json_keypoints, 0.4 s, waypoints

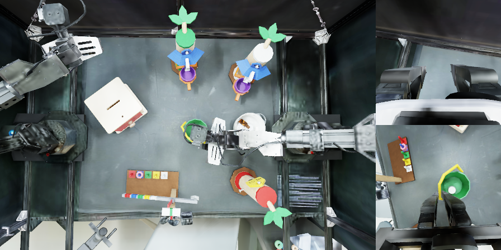R -22 -70 95, -5 52 -85, 97 -20 -17, 6. L 296 306 204, 63 12 -77, 18 -98 -1, 34. Camera 2 -3 852, 6 -3 -100, 0 -100 3
{"right": {"points": [-15.8, -132.6, 197.9, -34.5, -67.9, 97.7, -9.1, -73.1, 93.1]}, "left": {"points": [221.1, 291.5, 296.4, 301.2, 279.3, 203.9, 291.7, 332.2, 204.4]}}

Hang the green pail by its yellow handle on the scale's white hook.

{"right": {"points": [6.3, -147.0, 197.1, -18.8, -68.8, 109.0, -0.2, -72.7, 102.5]}, "left": {"points": [221.1, 291.3, 296.3, 301.2, 279.2, 203.7, 291.6, 332.4, 204.2]}}
